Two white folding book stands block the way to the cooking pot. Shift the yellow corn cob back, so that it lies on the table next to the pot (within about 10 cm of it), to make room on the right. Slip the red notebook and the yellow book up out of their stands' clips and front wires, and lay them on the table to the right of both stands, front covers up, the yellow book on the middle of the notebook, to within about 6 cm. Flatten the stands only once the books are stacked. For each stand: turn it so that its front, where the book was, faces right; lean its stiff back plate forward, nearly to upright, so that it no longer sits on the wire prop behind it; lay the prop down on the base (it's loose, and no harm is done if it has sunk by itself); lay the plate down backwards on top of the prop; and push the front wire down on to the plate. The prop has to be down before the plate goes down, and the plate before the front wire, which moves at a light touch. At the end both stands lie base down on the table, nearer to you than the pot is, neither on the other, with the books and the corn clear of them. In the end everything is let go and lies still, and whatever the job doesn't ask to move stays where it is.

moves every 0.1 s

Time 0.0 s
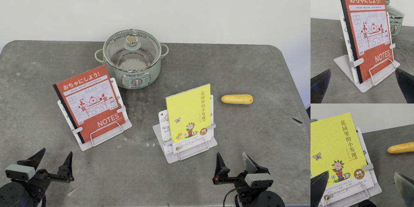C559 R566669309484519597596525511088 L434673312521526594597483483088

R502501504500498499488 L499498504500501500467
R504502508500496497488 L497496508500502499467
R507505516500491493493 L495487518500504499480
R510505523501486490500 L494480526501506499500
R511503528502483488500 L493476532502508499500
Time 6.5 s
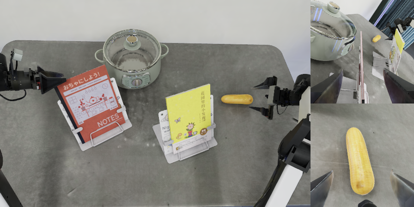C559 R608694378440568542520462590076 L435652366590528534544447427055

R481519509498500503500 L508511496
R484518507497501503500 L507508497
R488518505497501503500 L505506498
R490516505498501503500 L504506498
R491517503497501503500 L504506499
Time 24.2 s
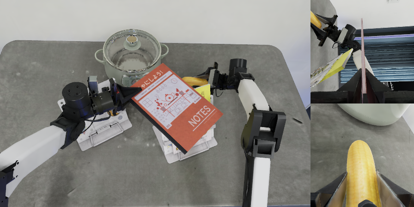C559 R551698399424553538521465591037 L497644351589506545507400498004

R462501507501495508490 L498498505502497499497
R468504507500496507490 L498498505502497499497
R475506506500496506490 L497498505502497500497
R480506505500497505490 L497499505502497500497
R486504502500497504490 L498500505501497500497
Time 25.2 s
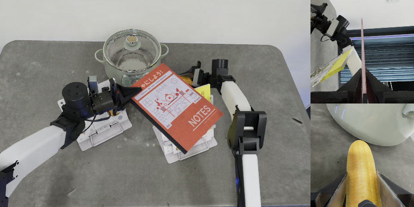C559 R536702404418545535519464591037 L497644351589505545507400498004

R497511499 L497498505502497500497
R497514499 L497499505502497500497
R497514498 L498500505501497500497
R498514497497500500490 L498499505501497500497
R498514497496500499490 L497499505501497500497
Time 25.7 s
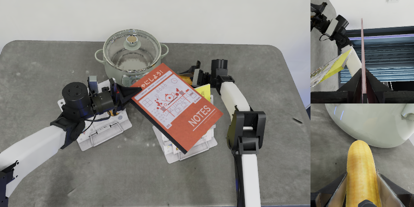C559 R535702404417543535519462591037 L497644351589506545507400498004

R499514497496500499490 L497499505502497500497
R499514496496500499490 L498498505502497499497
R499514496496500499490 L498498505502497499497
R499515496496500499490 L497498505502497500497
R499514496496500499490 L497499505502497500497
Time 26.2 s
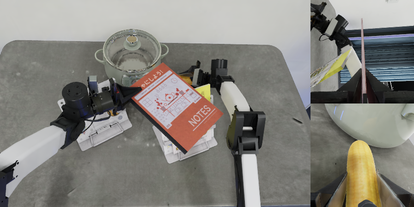C559 R535702404417543535519462591037 L497644351589505545507400498004

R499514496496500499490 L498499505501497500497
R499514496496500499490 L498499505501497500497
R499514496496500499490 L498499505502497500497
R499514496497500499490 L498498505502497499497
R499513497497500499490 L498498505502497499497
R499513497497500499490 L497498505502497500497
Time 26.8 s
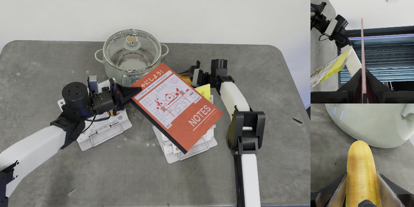C559 R535702404417543535519462591037 L497644351589505545507400498004

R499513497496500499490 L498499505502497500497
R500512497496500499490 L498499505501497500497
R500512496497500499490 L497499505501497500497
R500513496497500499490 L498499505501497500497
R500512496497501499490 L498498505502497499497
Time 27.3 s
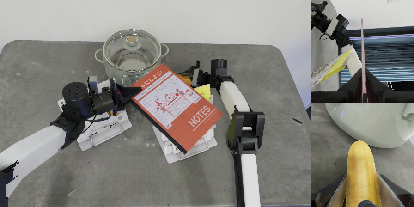C559 R535702405417543535518462591037 L497644351589506545507400498004

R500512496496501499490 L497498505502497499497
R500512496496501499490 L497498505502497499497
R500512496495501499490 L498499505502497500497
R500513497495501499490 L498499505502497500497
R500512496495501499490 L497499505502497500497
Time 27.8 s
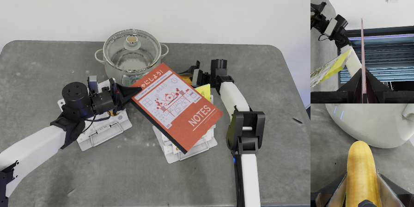C559 R535703405417543535518461590037 L497644351589505545507400498004

R500512496495501500490 L497499505501497500497
R500512496495501500490 L498499505501497500497
R500512496495501500528 L498499505501497500497
R500512496495500500528 L497498505502497499497
R500511496496500500523 L497498505502497499497
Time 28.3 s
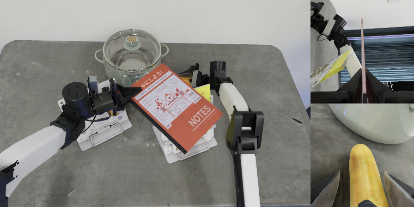C559 R535706403417545533518466592061 L497644351589505545507400498004

R500503499499500500505 L498498505502497500497
L498499505502497500497
L498500505501497500497
L497499505501497500497
R505493499 L498499505502497500497
R509486497 L498499505502497500497
R514474494500500502500 L498498505502497499497
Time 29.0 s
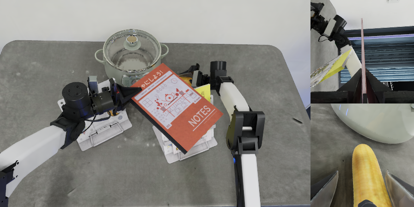C559 R535704402417546533519467593063 L497644351589506545507400498004

R519464492499500505500 L498498505502497499497
R517467491496500511500 L498498505502497500497
R511474490493500515500 L498499505502497500497
R509481489491501518500 L498500505501497500497
R510480490490502519500 L497499505501497500497
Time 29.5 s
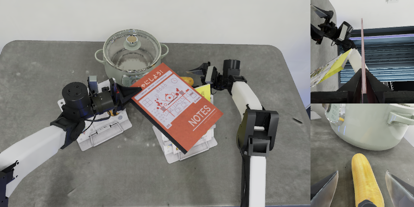C559 R542693398411533532527481595063 L497644351589505545507400498004

R516475490491504519500 L497499505501497500497
R523474490491505519500 L498499505502497500497
R529474488491507518500 L498498505502497499497
R531475485491507517500 L497498505502497499497
R520480490495504511500 L497498505502497500497
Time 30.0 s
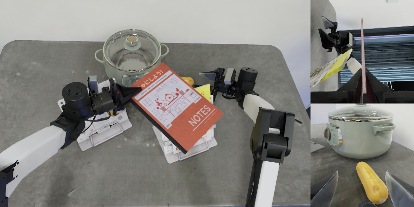C559 R554685392409514539540505592064 L497644351589505545507400498004

R520480488496504510500 L498499505502497500497
R523482482493506511500 L498499505501497500497
R521482483494505510500 L498499505502497500497
R524481481495506510500 L498499505502497500497
R522481476493506511500 L497498505502497500497
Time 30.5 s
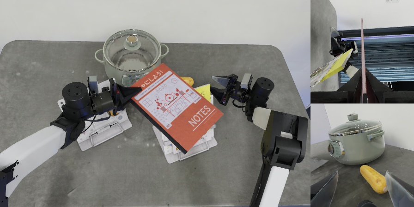C559 R564679384412505547547523585064 L497644351589505545507400498004

R519482477494504510500 L497498505502497500497
R517482474493504509500 L498499505502497500497
R515483469492504510500 L498499505502497499497
R512484472493504509500 L498498505502497499497
R507484470492503509500 L498498505502497500497
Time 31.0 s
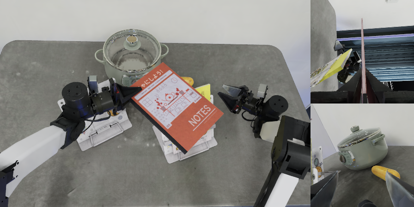C559 R570673371415498553547542577064 L497643351589505545507400497004

R502484466490502509500 L498500505501497500497
R500485470492502508500 L497500505501497500497
R495487471491501508500 L497499505501497500497
R490489468488500508500 L498499505501497500497
R491490473490500507500 L498499505502497500497
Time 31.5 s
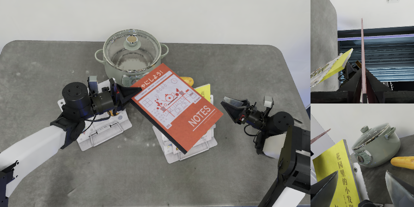C559 R568668356417496555541562567064 L497644351589506545507400498004

R488492474490500507500 L498498505502497499497
R483494471487499508500 L498498505502497499497
R485492476490499506500 L497498505502497500497
R485495475489499507500 L497499505502497500497
R485496471487500509500 L498500505501497500497
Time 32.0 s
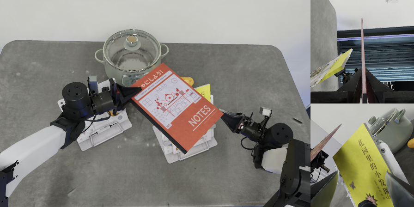C559 R561666343416497555532579553064 L497644351589505545507400498004

R488496477491500507500 L498499505501497500497
R490494476491501508500 L498499505501497500497
R490493470488502510500 L498499505502497500497
R492492477492501507500 L498498505502497499497
R494490477492502508500 L497498505502497499497
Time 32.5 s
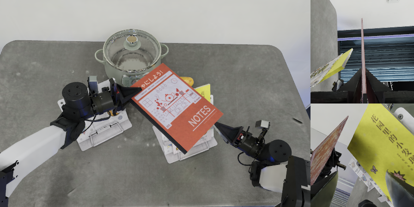C559 R556664331417496556520591537064 L497644351589505545507400498004

R494488471489504511500 L498498505502497500497
R496489479493503508500 L498499505502497500497
R496485481493504509500 L498499505501497500497
R494480475489505511500 L498499505502497500497
R492473473487505513500 L497499505502497500497
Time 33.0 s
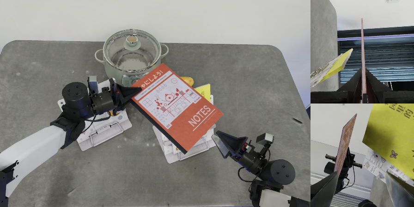C559 R553656319422491562506597521064 L497644351589505545507400498004

R491474477485506513500 L497498505502497500497
R489478486485506511500 L498498505502497500497
R487484494486506510500 L498498505502497499497
R482490508490505506500 L497498505502497499497
R480492517496503503500 L497498505502497500497
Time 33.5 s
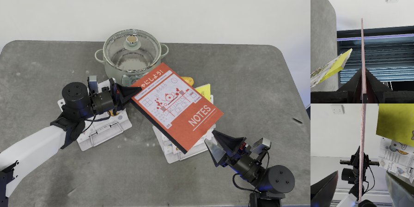C559 R544647315426493567492600502064 L497644351589505545507400497004

R487494515 L498499505501497500497
R490492513503503499500 L498500505501497500497
R489490512505502499500 L498499505502497500497
R490491511505501499500 L497498505502497500497
R492491509505501499500 L497498505502497500497
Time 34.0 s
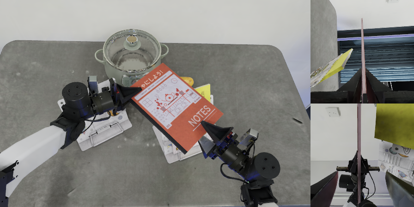C559 R538647321427494568492600499064 L497644351589505545507400498004

R494490507505501499500 L498499505502497500497
R496491505505501499500 L498499505502497500497
R497491504504501499500 L497498505502497500497
R496491504504501500500 L498498505502497500497
R496492505504501500500 L498499505502497500497
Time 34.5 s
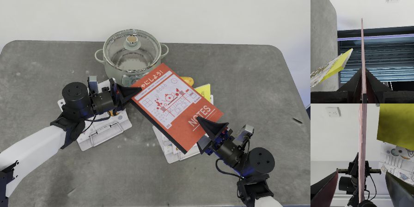C559 R536647324428495569492600500064 L497644351589505545507400498004

R496492505504501500500 L498499505502497500497
R498491503505501499500 L497498505502497500497
R500491500505500499500 L498498505502497499497
R501492499504500499500 L498499505502497500497
R500492499504500500500 L497498505502497500497
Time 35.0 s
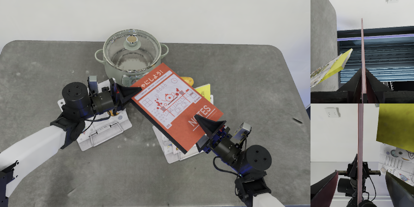C559 R535647325428495569493600500064 L497644351589505545507400498004

R500493499504500500500 L498499505501497500497
R501493499504500500500 L498499505501497500497
R501493499503500500500 L498498505502497499497
R500494499503500500500 L498498505502497499497
R500494498503500500500 L498497505502497500497
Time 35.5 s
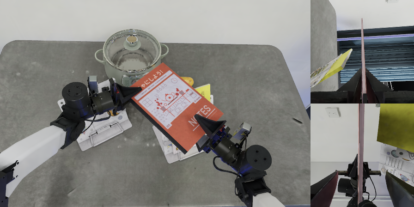C559 R535646326428494569492600500064 L497644351589505545507400498004

R500493499503500500500 L498499505502497500497
R501493499503500500500 L498499505502497500497
R501494499503500500500 L497498505502497500497
R501494499503500500500 L497498505502497499497
R500494499503500500500 L498498505502497499497
R500494498503500500500 L498498505502497500497
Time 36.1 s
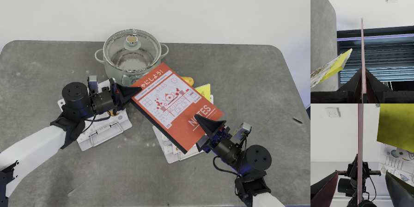C559 R535646326428494569492600500064 L497644351589505545507400497004

R500493499503500500500 L497499505502497500497
R501493499503500500500 L498500505501497500497
R501494499503500499500 L498499505501497500497
R501494499503500500500 L497499505501497500497
R500494499503500500500 L498499505502497500497
R500493498504500500500 L498498505502497499497
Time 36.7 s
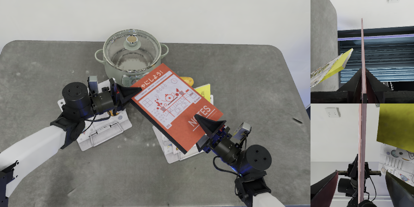C559 R535646326428495569492600500064 L497644351589506545507400498004

R500493498504500500500 L497498505502497499497
R501493499503500500500 L497498505502497500497
R501494499503500499500 L498499505502497500497
R501495499 L498500505501497500497
R500494498503500500500 L498499505501497500497
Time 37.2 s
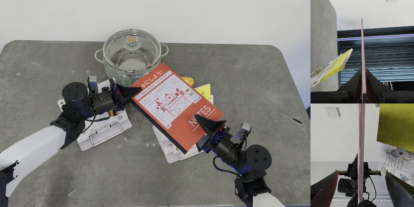C559 R535646326428495569492600500064 L497644351589505545507400498004

R500493498504500500460 L498499505501497500497
R500493499504500500460 L498499505502497500497
R501494499503500500460 L498498505502497499497
R501494499503500499470 L497498505502497499497
R500494498503500499483 L498498505502497500497
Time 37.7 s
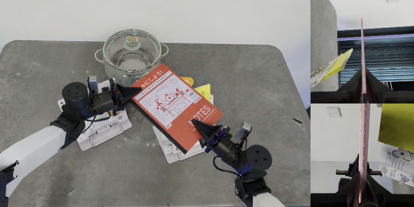C559 R535646326428494569493600501004 L497644351589505545507400498004

R500495498 L498498505502497500497
R501496499 L498498505502497500497
R501496499 L497498506503497500497
R500496499 L497498506503497500497
R500496499 L498498505503497500497
R500496499 L498498505503497500497
R500496499 L497498506503497500497
R500496499 L497498506503497500497
R500496499 L497498505503497500497
R500496499 L498498505503497500497
R500497499 L498498505503497500497
R500497498 L497498506503497500497
R500496499 L497498506503497500497
R500496499 L498498505503497500497
R500496498 L498498505503497500497
R500497499 L497498506503497500497
R499497499 L497498506503497500497
R500496499 L497498505503497500497
R500496499 L498498505503497500497
R500497499 L498498506503497500497
R500497499 L498498506503497500497
R500497499 L497498505503497500497
R500496499 L498498505503497500497
R500496499 L498498505503497500497
R500497499 L497498505503497500497
R500497499 L497498506502497500497
R500497499 L498498505502497500497
R500497499 L498499505502497500497
R500497499 L497498505502497500540
R500497499 L498498505502497500540
R500496499 L498499505502497500540
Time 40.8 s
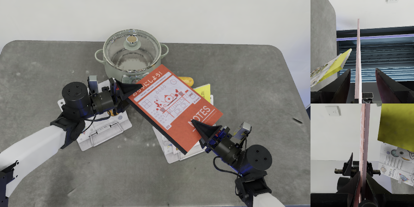C559 R534646325427494568494600501004 L497643351589505545506400498041

R501495500 L497501505502497500520
R500496500 L497501505501497500507
R500496500 L497502505501497501500
R501496500 L497503505500497501500
R501497501 L497503505501497501500
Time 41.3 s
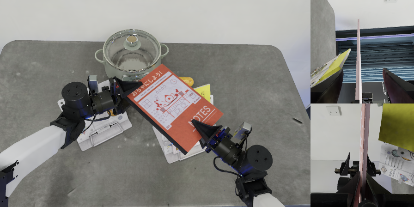C559 R534646325427494568494600502004 L497643351589504545506400497054

R500497501 L490502501501497501500
R500497500 L483502497501497501500
R501496500 L474502491501497501500
R501496501 L467503488501497501500
R500497500 L472503490501497501500
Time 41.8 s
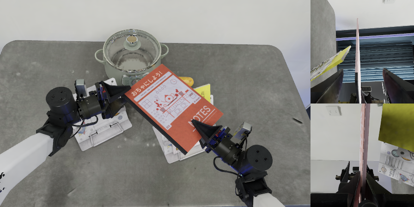C559 R534646325427494568494600502004 L487642346589503546506400497054

R506497502500504501497 L483505494504499504500
R512496504500506501497 L490506495507501506500
R525496509498512500497 L504509502512503509500
R534497511496517499497 L518510508515505511500
R539496512496519499497 L524511512515505512500
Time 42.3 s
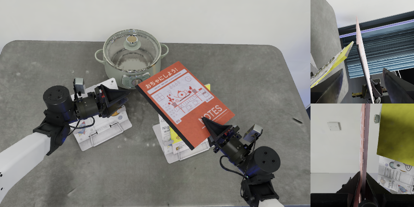C559 R544645327439497579495600500004 L489643344592506539514403481054

R540496512496518499497 L522511512514504511500
R531496509497514499497 L516510511511502509500
R531498509498513499497 L515510511511502509500
R534499509498513498497 L516510511512502509500
R536498509498513498497 L516511511511502509500
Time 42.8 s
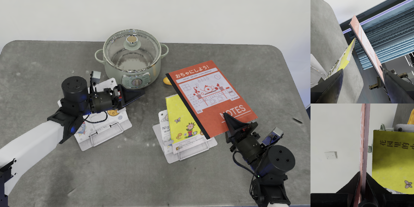C559 R560645332459504591497600494004 L499645347594511531523410462054

R536497508498512498497 L516511511510502509500
R537498508498511499497 L517511512511502509500
R537499508499511499497 L517512512511502509500
R522498504500506499497 L510511510507500507500
R523499503500505499497 L510511511508500507500
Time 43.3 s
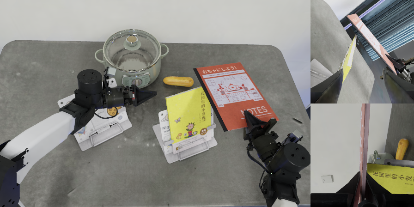C559 R576647335474509596497599490004 L507646349595516525528419448054

R529500504499506499497 L514511512510501508500
R535502505499508499497 L517513512511501509500
R530511505498506499497 L517514513511502510500
R525519506497504499497 L517514514511502510500
R520520506497503499497 L516514512511502510500
